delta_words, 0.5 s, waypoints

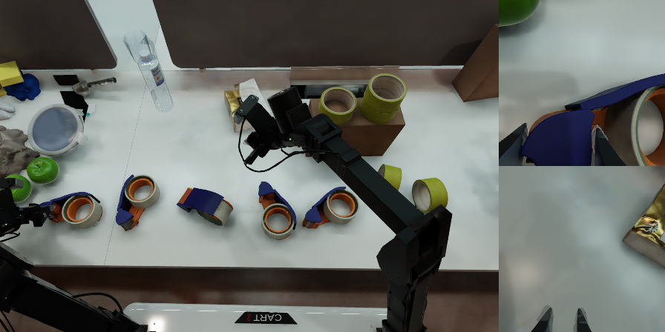R -15 661 438, -56 73 40, 59 1 81, 15. L -578 796 313, 24 75 62, 97 -25 -6, 40. Camera 852, -2 88 48, 100 3 0

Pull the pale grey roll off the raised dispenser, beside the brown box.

R right 0 tipaway 0 close 1 L left 1 up 7 near 1 tipaway 0 close 40
